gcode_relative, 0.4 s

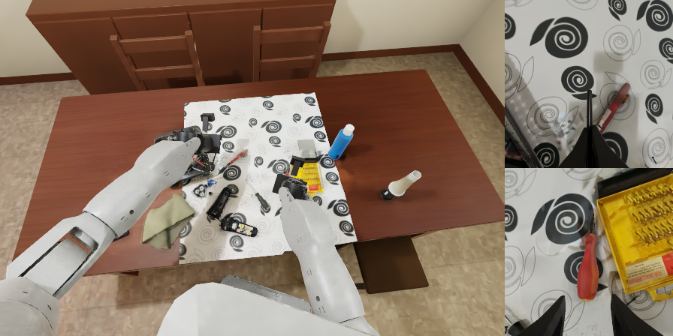R 518 59 80, 51 10 -85, 3 -99 -10, 38. L 582 348 113, 55 -18 -81, 7 -96 26, 4. Base. Head 17 63. Camera 139 76 920, 43 13 -89, 30 -95 0

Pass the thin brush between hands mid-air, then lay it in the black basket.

T1 G91 G1 X-7.6 Y10.8 Z-10.2 A-3.4 B-0.2 C-3.0 S42.3
T2 G91 G1 X-1.3 Y79.1 Z-10.2 A8.7 B6.4 C-7.3 S0.0
